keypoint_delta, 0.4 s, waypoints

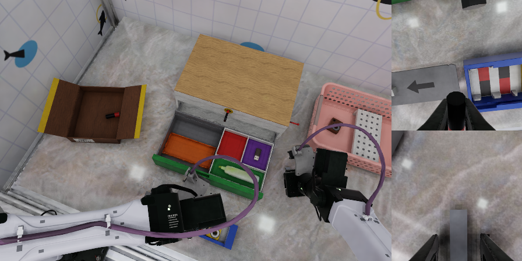R 281 738 161, -5 91 42, 99 0 12, 33. L -36 665 57, 6 98 18, 86 4 -50, 13. Camera 753, 0 92 38, 100 0 0

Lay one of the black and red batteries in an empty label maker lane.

R500500500504500501495500500 L535500479516492517537498499
